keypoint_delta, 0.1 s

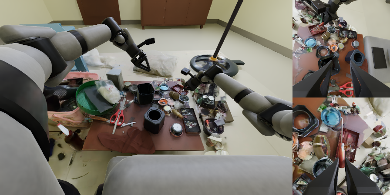R 272 497 580, -32 85 42, 69 -10 72, 14. L 12 305 507, 66 73 -20, 2 -28 -96, 41. Base. Camera 578, 0 72 70, 100 -1 0

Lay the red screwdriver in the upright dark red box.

R506505504509500505491504485 L500499500501498497501500505 B500500500
